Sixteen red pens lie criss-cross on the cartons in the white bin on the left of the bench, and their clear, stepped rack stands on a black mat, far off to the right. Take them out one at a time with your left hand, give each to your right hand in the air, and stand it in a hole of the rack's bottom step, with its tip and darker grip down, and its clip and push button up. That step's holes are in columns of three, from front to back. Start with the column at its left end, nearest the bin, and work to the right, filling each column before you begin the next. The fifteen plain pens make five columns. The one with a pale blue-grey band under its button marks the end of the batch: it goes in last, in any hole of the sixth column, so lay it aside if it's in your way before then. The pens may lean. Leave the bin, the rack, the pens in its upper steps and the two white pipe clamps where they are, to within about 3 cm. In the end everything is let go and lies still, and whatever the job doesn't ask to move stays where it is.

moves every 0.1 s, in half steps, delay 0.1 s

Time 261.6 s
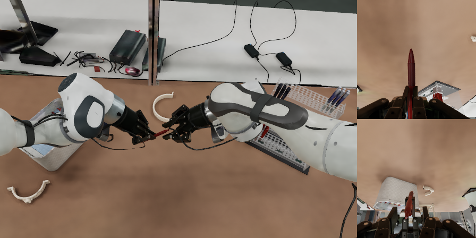C555 R505704378424564496505500400044e612613288 L496712379564577503495500600009e384618293

R503498499 L495500497
R504498498 L495502497
R502498497 L495502497
R502498497 L496504495
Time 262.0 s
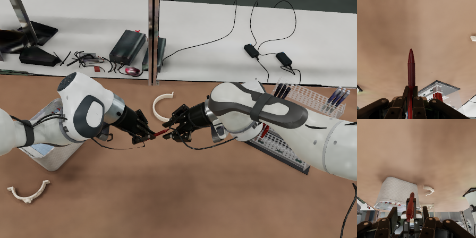C555 R505704379423564496505500400044e612613288 L496711378564577503495500600009e384618293

R502498497 L497502498
R502498497
R502498497
R502498497
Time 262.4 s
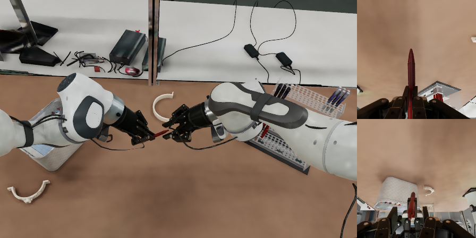C555 R505704378423564496505500400044e612613288 L495712378564577503495500600009e383618293

R502498497
R502498497500500500460
R502498497500500500460
R502498497500500500460
R502498497500500500474
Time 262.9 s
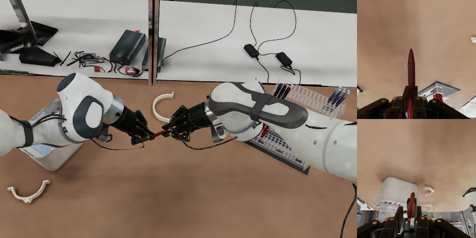C555 R505704378423564496505500400010e612613288 L495712378564577503495500600009e383618293

R502498497500500500490
R502498497500500500491
R502498497500500500491
R502498497500500500491
R502498497
R502498497
R502498497
R502498497
R502500497
R502500497
R502500497
R502500497
hold
L500502500500500500516
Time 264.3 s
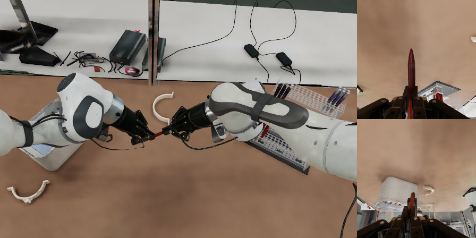C555 R505704378423564496505500400009e612613288 L495711378564577503495500600009e383618293

L499502502500500500516
L476486502500500500516
L454472503500500500507
R519492504 L429470502507508504500
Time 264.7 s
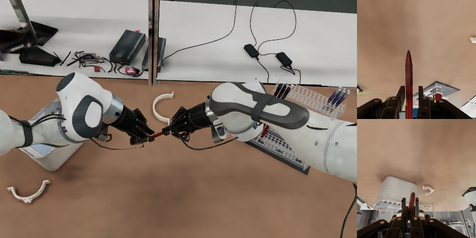C555 R505703378423564496505500400009e613613287 L493711379564577504494501600025e382617292

R538484507 L408472498512516507500
R544480508 L413478494514520508500
R567478512497502493491 L425488490515524509500
R581480516496504488491 L437494488518528513500
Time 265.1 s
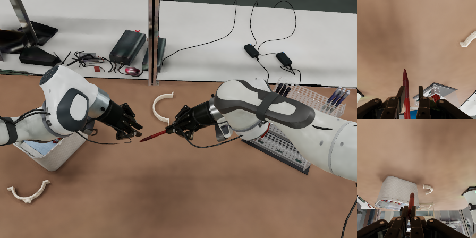C555 R509701379423564496505500400009e614612286 L482708381562578505499495600025e379615288

R584484515495506485491 L449500488518530513500
R592490518491510476491 L450504491519532516500
R596496518488512469491 L445506495520534517500
R591498520486514468491 L444506497519532519500
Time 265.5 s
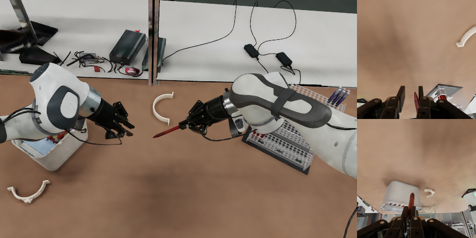C555 R521698381426568497503498400009e616610282 L476708381560580504512486598025e377613285

R593498523487516467491 L441508497519534519500
R597498525487516467491 L439508496520536521500
R591498527489516468491 L441508497518534520500
R591496531489516468491 L441506497518534520500
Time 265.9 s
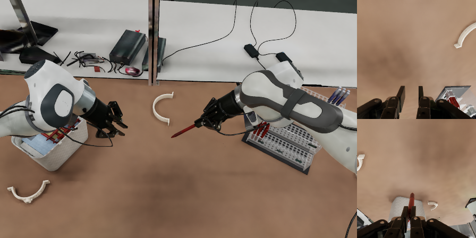C555 R535697383437577497495492400009e618609279 L469709382556583504527478594025e376612284

R593494535490518466491 L438506498518536520500
R586494535489518468491 L441506497518534520500
R588492539492518467491 L440506499518536520500
R592492541492520467491 L438506498518536520500
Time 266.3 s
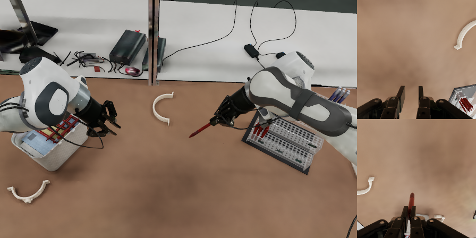C555 R548697385448586497486488402009e620608277 L462711383551586503542472586025e375612283

R587492541492518467491 L441506497516536519500
R592490541492520467491 L438506498515536521500
R595490543495520466491 L436506499515538521500
R590492545496520467491 L440506499514536520500
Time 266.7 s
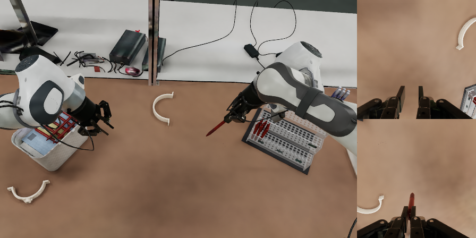C555 R563695389463593497476487404009e621608277 L455712383546589503558468574025e374611282

R592492546496520467491 L437506500514536520500
R594492545496522465491 L437506500514538520500
R592492546496522467491 L439506501514536520500
R592492548499522467491 L437506500514536520500
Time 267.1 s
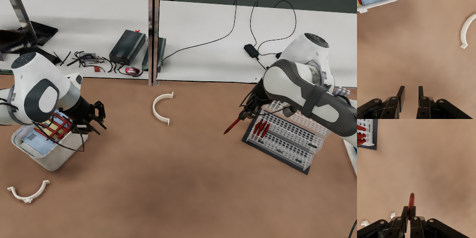C555 R576694391476597498465489407009e622608277 L448713384541591502571467562025e373611282

R595494552500522465491 L434506500514538520500
R590496552499520467491 L437504500513536522500
R591498555500520469491 L437504500513536522500
R593498558500518472491 L437502500511538521500
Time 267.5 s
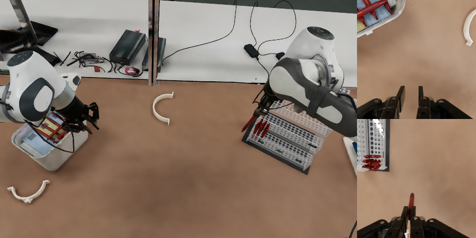C555 R588693393488599498457493410009e623608278 L442715385536593502581467549025e373611282

R594502561501516475491 L438502498511538521500
R596502562500512481491 L434504500511538521500
R597502563499508486491 L433504502511538521500
R595502564500506488491 L436504501509538520500
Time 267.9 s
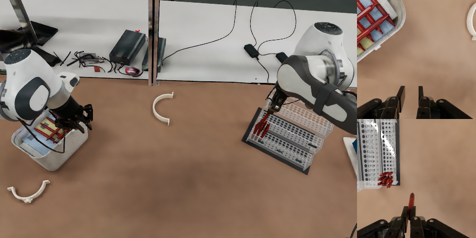C555 R602691397496600499450497413009e624608279 L434716386530595502590471531025e372611281

R599502564501502491491 L434504500508538521500
R602502564501500491491 L434502500508538521500
R598504561501500491491 L436502501508538521500
R595522564501498491491 L434502500508538521500
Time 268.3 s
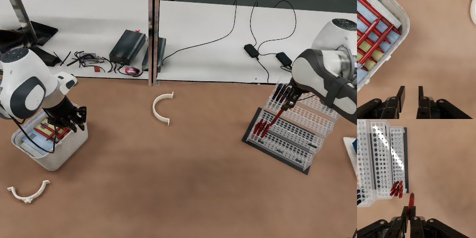C555 R616690401497600499449498414009e626609281 L427718387525597501596475514025e371611281

R590540568498498492491 L432502501508540521500
R579548566498498492491 L436502501507538520500
R553570567501498491491 L436500501507538520500
R530586567501498491491 L436500501507538520500
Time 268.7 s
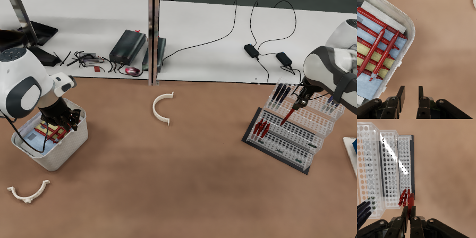C555 R626695404496600498449496414009e628610285 L421719388519598501598481496025e370611281

R511594563503498490491 L436500501504538521500
R504604559503498490491 L432502501504540521500
R500610554503498490491 L428502503504542521500
R500596547502498489491 L435500503504538521500
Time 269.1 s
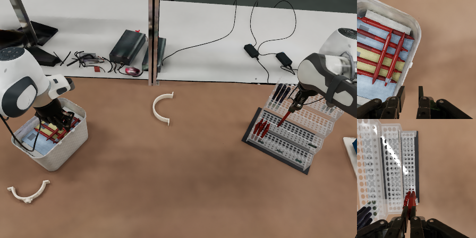C555 R626707409496600498449496414009e628613291 L414720388514599500597487478025e370611281

R500590542502498489491 L430502504504540521500
R501580540503498490491 L430502504503540523500
R502568539503500490491 L435502503502538520500
R503556534503500490491 L438500502501528517500
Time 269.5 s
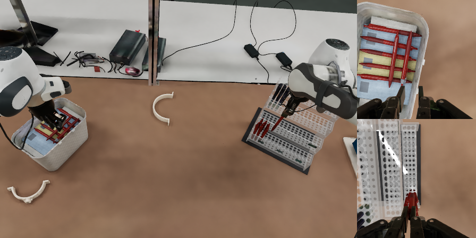C555 R625716411496600497450496414009e628615296 L407721389509600500592492463025e369611282

R504544533503500490491 L444500504501522514500
R505536531503500490491 L447500503501516514500
R505534531504500489491 L451498503499514513500
R506532529504500489491 L457498502500512512500
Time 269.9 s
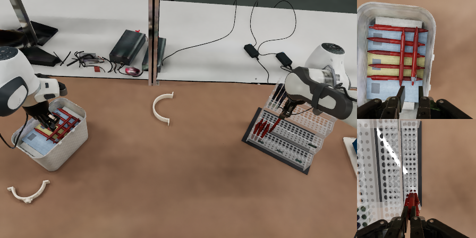C555 R625721411496600497450496414009e628616298 L401722390506600500589495454025e368611282

R506532529503500490491 L460496501500512512500
R506534529503500490491 L460498501500512512500
R506534529503502490491 L460498501500510512500
R506532529503502490491 L464496502500510512500
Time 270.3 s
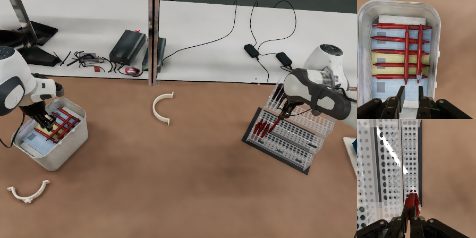C555 R625722412496600498450496413009e628616298 L398723390505600500587496452025e368611282

R506528529503502490491 L469496500500508512500
R506524529503502490491 L474494501501508510500
R506522529503500490491 L478494501501506510500
R503520525502500492491 L478494501501506510500
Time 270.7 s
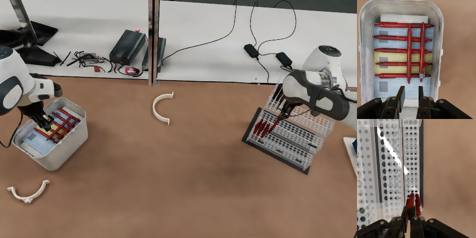C555 R625723412497600498450497414009e628617299 L397723390505600500587496451025e367611282

R504514521 L478494501501506510500
R504506516 L482494499499504509500
R504498512 L489494498499502506500
R505494508 L497494498
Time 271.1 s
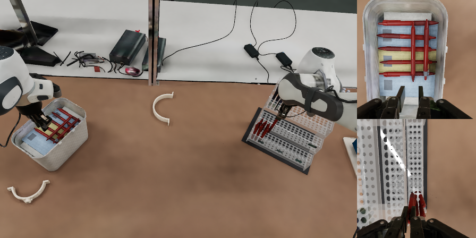C555 R625726415500600499450499414009e628618302 L394723390501600500586499449025e367610282

R502494501 L502496501
R500496496 L503498502
R500498493 L505500503
R500500493 L502500504
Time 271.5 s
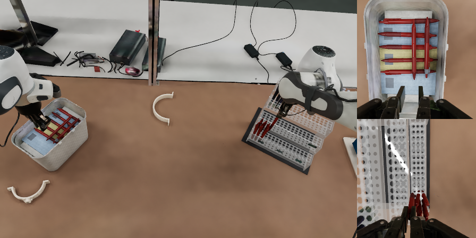C555 R625726416500600500450500414009e628619302 L394722390500600500586500448025e368610281

R500500493 L502500504
R500498493 L502500504
R500498496 L502500504
R500498496 L502502504
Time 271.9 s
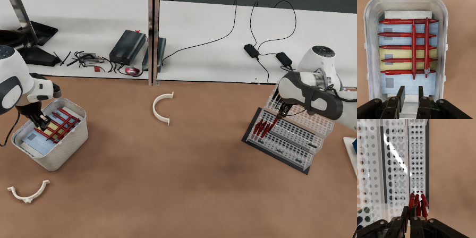C555 R625726416500600499450499414009e628619302 L394722390500600500586500448025e368610281

L501502503
L501504503
L502504501
L501504503
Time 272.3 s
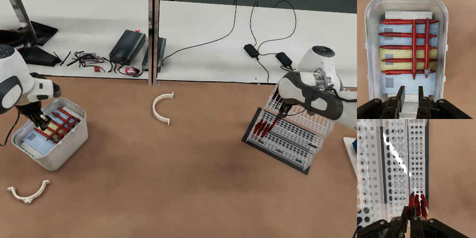C555 R625726416500600499450499414008e628619302 L394722390500600500586500449025e368610281

L501504503
L501504503
L501504503
hold
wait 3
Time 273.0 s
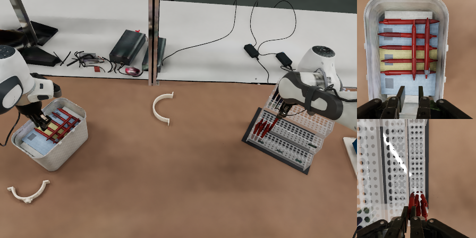C555 R625726416500600499450499414009e628619302 L394723390500600499586500449025e368611282

hold
hold
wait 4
R497504501 L514512523
R495506501 L529526545
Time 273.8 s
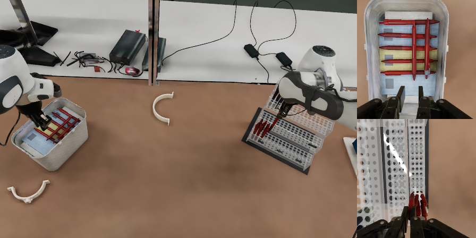C555 R625726415500600499450499414008e628618302 L394722391500600499586500449025e368611283

R493506503 L533530550
R490510505 L539548559
R490512508 L538558560
R490512508 L534554553
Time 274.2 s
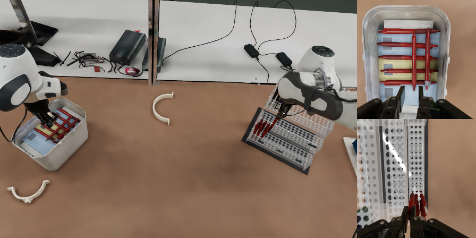C555 R624726415500600499450499413008e628618302 L398727397499600499586501449025e368614290

R491514511 L525554543
R493514512 L518550532
R492516514 L512542523
R492516514 L509534517
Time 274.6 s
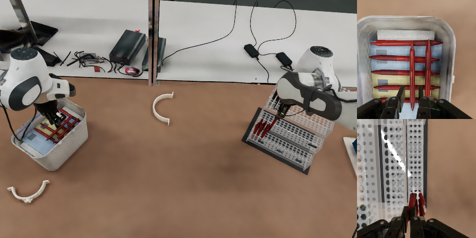C555 R623726415500600498451499413008e627618302 L401736401499600498586500449025e368619298

R492518516 L506528513
R492518516 L505522510
R494518517 L504520509
R493520519 L505520508
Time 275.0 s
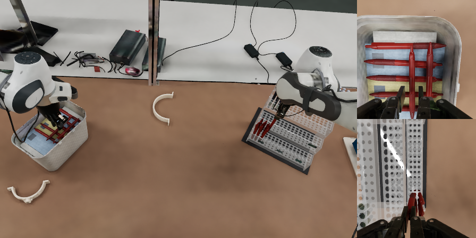C555 R623726415500600498451499413008e627618302 L401740402499600498586500449025e368621300

R493520519 L505520508
R492522521 L503520507
R492520521 L504516505
R494520522 L504510505
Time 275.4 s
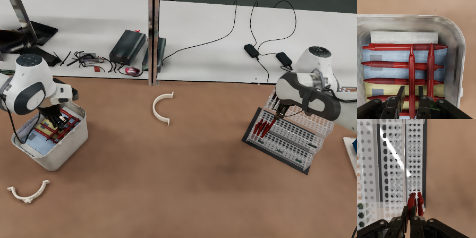C555 R622727415500600498451499413008e627619302 L401742402499600498586500449025e368621301

R495518520 L504506505
R497518521 L504502505
R497518521 L504502505
R497518521 L502502504
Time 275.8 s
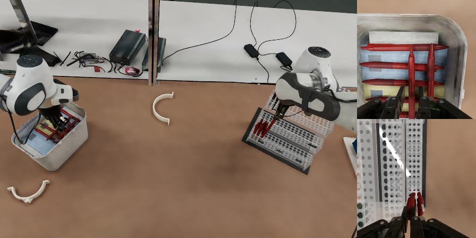C555 R622727415500600498451499413008e627619302 L401743403499600498586500449025e368622302

R497516521
R496512519
R498504515
R498498511 L499502497
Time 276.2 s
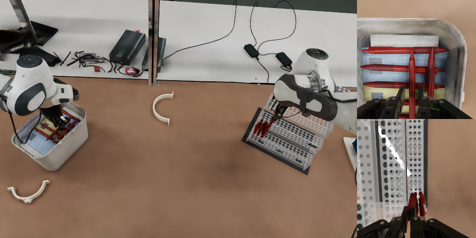C555 R622730416500600499450499414008e627620304 L402743403500600499586500449025e368622302

R500494507
R499494502
R499496497
R500498496
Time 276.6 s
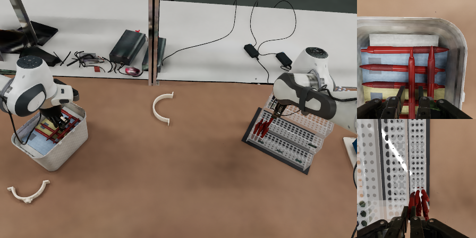C555 R622729418500600500450500414008e627620305 L402743403500600499586500449025e368622302

R501500494
R501500494
R501500494
R500500496
R500498496
hold
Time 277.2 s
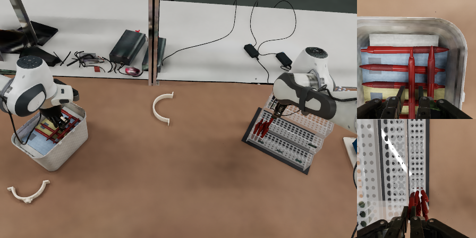C555 R622729418500600499450499414008e627620305 L402743403500600499586500449025e368622302

hold
hold
R501508503 L499498497500500500475
R500516507503500499491 L499498497500500500475
R500528507 L499498497500500500476
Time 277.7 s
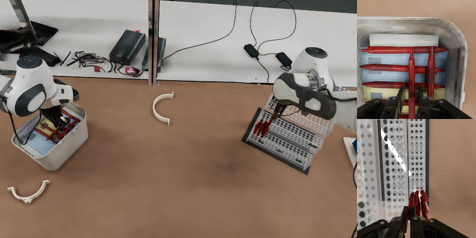C555 R622729417500600499450499414008e627620305 L402743403500600499586500449017e368622302

R499536506 L499498497500500500491
R499538506 L499498497500500500492
R500538504 L499498497500500500492
R499534502
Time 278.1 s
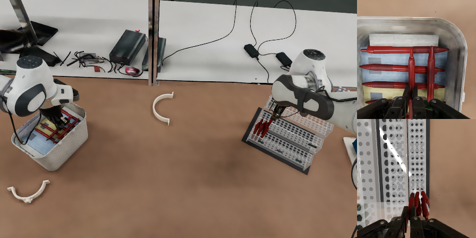C555 R622733418501600498450499414008e627621306 L402743403500600499586500449009e368622302

R498530499
R499528497502500501491
R500528496
R499522497
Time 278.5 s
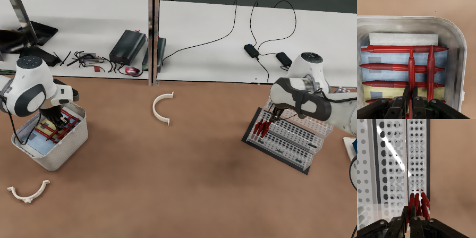C555 R622736418501600498450499414008e627622307 L402743403500600499586500449009e368621302

R500518500
R500514500
R500510500
R500510500
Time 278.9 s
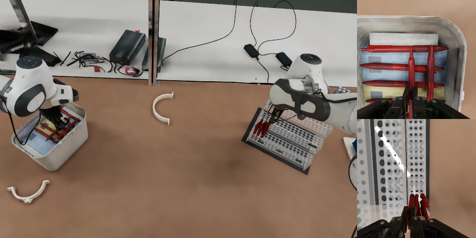C555 R622737417500600497450498414008e627623308 L402743403500600499586500449009e368621301

R500510500
R501508498
R501506498
hold
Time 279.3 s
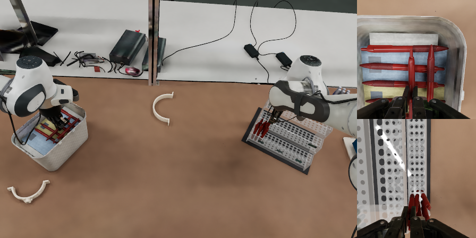C555 R622739417500600499450499414008e627623308 L402743403500600499586500449009e368621301

hold
R501496498
R501496498
R501496498
R500496500
R498496499
R498496499
R498496499
